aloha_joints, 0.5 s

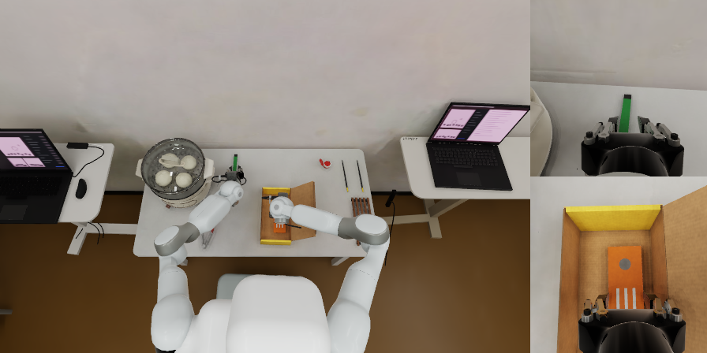R joints 12 61 -77 86 142 -16 59, 503 -76 28, 21 0 -98, 0 -100 0, 60. L joints 8 -70 44 -51 -81 12 -36, 760 164 52, 79 8 -61, 10 -99 1, 36. Camera 58 -16 1413, 43 1 -90, 3 -100 0
[0.145, -1.220, 0.764, -0.891, -1.412, 0.210, -0.631, 0.40, 0.216, 1.069, -1.342, 1.496, 2.486, -0.284, 1.023, 0.67]

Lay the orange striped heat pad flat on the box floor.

[0.145, -1.220, 0.764, -0.891, -1.412, 0.210, -0.631, 0.41, 0.199, 1.082, -1.347, 1.479, 2.479, -0.270, 1.014, 0.84]
